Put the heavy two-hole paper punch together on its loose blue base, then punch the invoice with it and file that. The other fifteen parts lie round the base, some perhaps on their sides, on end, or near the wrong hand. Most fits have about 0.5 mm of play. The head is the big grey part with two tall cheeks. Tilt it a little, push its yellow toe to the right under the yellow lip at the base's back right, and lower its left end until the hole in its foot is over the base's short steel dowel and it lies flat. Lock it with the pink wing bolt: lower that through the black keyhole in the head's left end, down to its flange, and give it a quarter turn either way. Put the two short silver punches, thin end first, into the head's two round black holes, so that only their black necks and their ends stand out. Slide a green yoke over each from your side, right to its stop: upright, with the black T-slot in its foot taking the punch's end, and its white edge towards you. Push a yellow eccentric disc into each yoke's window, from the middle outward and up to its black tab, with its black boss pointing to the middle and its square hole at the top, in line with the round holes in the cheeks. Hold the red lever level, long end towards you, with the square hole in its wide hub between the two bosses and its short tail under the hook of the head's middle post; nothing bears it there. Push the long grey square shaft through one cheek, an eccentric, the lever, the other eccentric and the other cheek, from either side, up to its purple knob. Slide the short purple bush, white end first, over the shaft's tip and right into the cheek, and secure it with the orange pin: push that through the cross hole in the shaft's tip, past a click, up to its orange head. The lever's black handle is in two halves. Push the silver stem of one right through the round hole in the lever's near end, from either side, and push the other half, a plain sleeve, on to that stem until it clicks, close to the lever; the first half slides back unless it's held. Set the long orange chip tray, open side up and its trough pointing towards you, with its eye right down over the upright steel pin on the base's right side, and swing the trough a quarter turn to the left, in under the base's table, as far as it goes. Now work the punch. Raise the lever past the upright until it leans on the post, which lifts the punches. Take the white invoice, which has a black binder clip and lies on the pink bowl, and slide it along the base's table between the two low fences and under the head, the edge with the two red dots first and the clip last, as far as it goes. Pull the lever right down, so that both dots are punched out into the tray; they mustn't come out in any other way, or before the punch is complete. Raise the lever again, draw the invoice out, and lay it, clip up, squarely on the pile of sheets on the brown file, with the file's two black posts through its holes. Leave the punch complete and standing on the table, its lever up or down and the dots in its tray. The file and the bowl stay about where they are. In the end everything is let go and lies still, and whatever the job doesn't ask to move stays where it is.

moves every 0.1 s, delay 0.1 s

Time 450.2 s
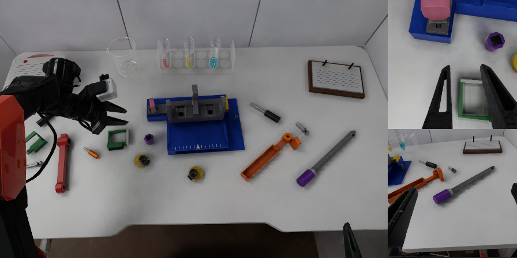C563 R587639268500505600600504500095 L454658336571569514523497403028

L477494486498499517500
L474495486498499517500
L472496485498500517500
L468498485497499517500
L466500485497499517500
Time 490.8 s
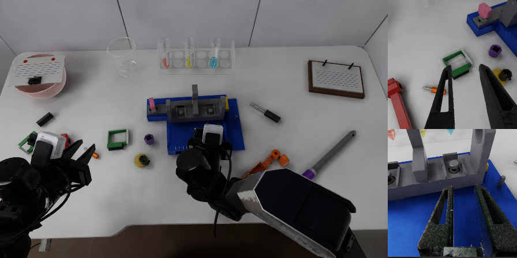C563 R514659333510524596599497490020 L438640310534535587593500463026

R521479492499490503500 L453496496501497500500
R521479492499490503500 L453497497501498500500
R521480491499489503500 L452498497501499500500
R521480492499490503500 L452500498499497500500
R522479492500490503500 L451505499498497500500
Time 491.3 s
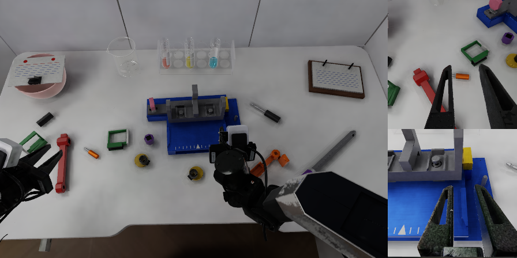C563 R524656328491531595599498510020 L421639306539534585591500458026

R521478492500489503500 L453507500499500499500
R521479492500490502500 L454509500499500498500
R518481494500493502500 L455514502497500498500
R513483496501495502500 L456518503497501498500
R510485497501496502500 L459519504497502497500
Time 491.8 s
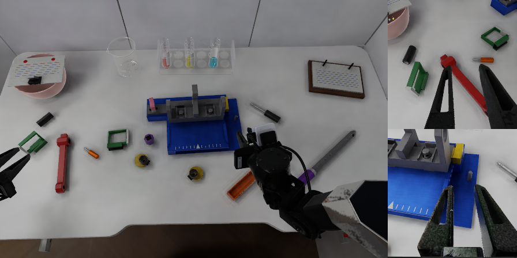C563 R533652324476536590596499527020 L403641305545534583587504452026

R506487499502497502500 L464526507497502496500
R502487502503499502500 L467532510497503496500
R499489502503500502500 L473534510496504496500
R498488502504500503500 L479535512496504495500
R498488502504500503500 L485533512497504496500
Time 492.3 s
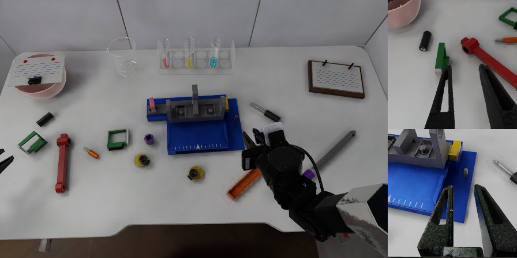C563 R534651324474537589596499529020 L390651309551534579584503445026

R498489502503500502500 L490530511497504497500
R499492501 L493524509497504497500
R499494501 L495520507498503498500
R499496501 L497516506499502498500
R499498501 L499513505
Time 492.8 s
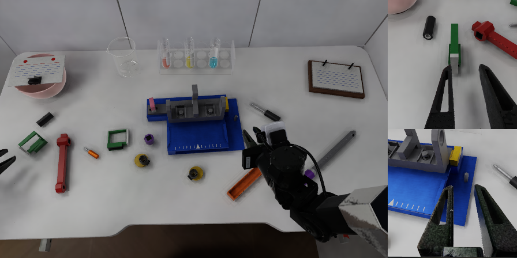C563 R534649324473535590596500529020 L386661312555534576581500441026

L500511505500502499500
L500510505500503499500
L500509505
L500510505
L501508504499502499500
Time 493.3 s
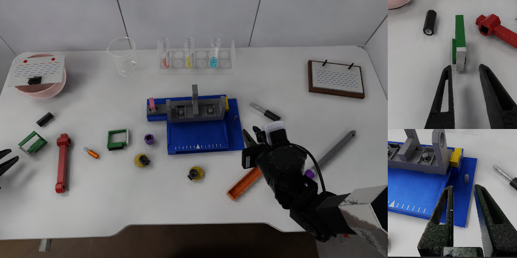C563 R534649324473534590596500529020 L385664314557534575580500440026

L501504502
L501502501
L501502501
L501501501
hold
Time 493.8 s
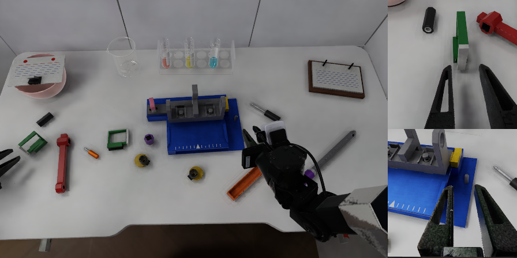C563 R534649324473534590596500529020 L385665315558534574579499438026

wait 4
L502503502
L503507503
L506511505
L507512506
L507511506
L505508504
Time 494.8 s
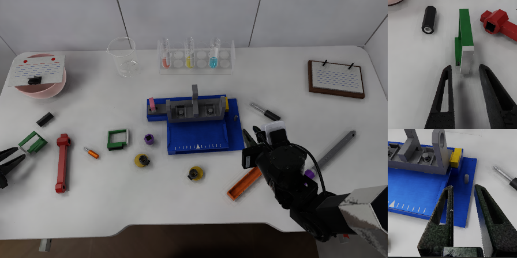C563 R534649324473534590596500529020 L387669318558533574579500438026

L504507503
L504507503
L504508503
L504508503
L504507502
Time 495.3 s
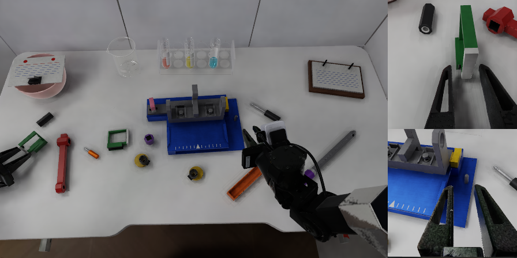C563 R534649324473534590596500529020 L388672319558533574579500438026

L504506502
L502504501499499500475
L501502500499499500474
L501501499499500500487
L501500499499500500491
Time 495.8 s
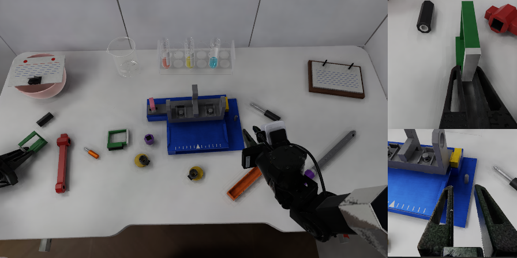C563 R534649324473534590596500529020 L389673320558533574579499438010

L500500499499500500491
L500501499499499500491
hold
hold
hold
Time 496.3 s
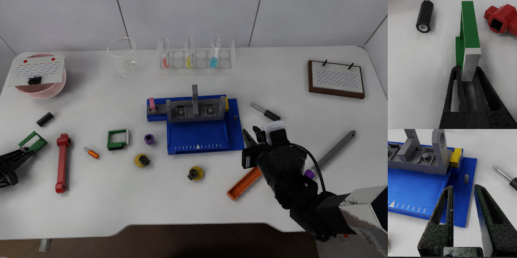C563 R534649324473534590596500529020 L389673320558534574579499439010

hold
L500493500
L500486500
L508475494496501503491
L516465490494503505491
L525462489492503507491
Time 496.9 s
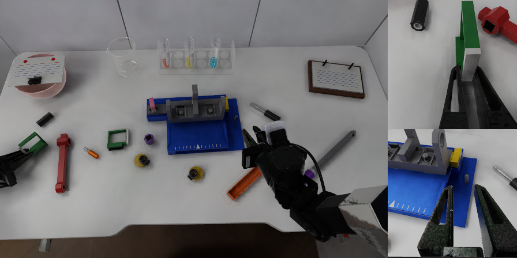C563 R534649324473534590596500529020 L392669317558542570579493439010

L529465490491502509491
L525473492495502507491
L530478496495502508491
L535485498491500511491
L530486501496502508491
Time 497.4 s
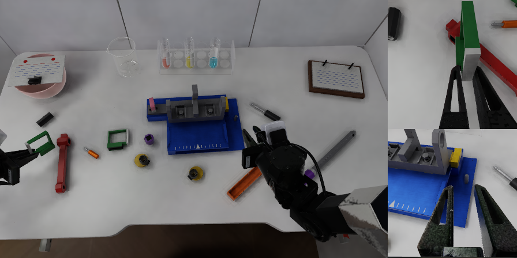C563 R534649324473534590596500529020 L403661313550563559581490442010

L532487505499502508491
L535493507496498510491
L537495506496500508491
L540493508500501508491
L540496510500498509491
